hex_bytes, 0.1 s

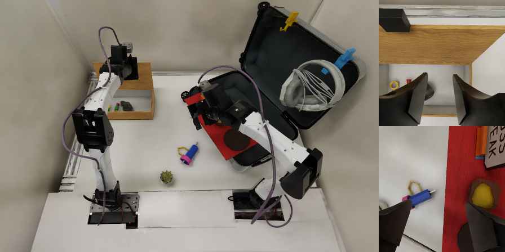R 71 711 471, -35 72 60, 86 0 51, 86. L -273 741 738, -3 63 78, 100 -1 5, 39. Camera 950, 1 86 52, 100 -2 0

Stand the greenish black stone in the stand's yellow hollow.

8008057FE8008008000047977C381584878A7535DB
